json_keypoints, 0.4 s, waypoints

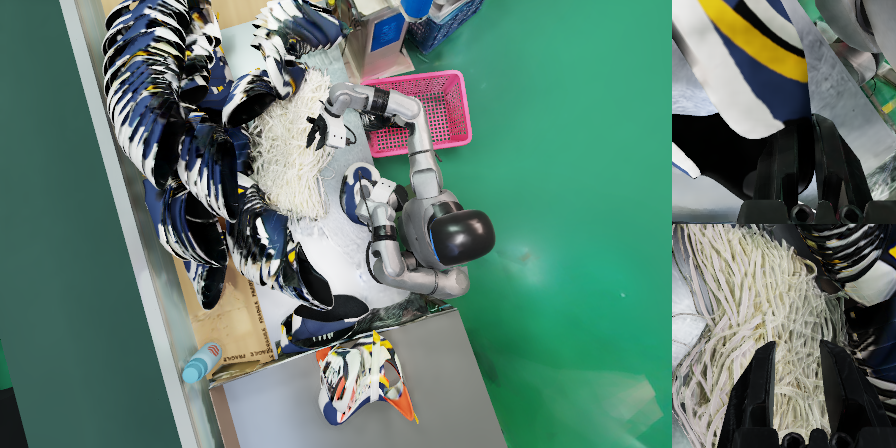R 257 -330 191, 62 46 -64, 78 -36 51, 25. L 131 -80 109, -19 18 -97, -75 60 26, 9. Camera 263 -59 1322, -1 -4 -100, -96 28 0
{"right": {"points": [182.4, -385.7, 267.1, 239.0, -322.3, 179.4, 274.5, -338.5, 202.3]}, "left": {"points": [153.8, -101.6, 224.9, 120.5, -71.0, 112.8, 142.2, -88.4, 105.3]}}

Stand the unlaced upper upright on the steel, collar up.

{"right": {"points": [182.4, -386.3, 269.6, 239.8, -323.7, 181.7, 275.8, -340.5, 205.5]}, "left": {"points": [155.9, -102.4, 225.2, 127.4, -74.9, 111.5, 142.6, -86.9, 106.6]}}
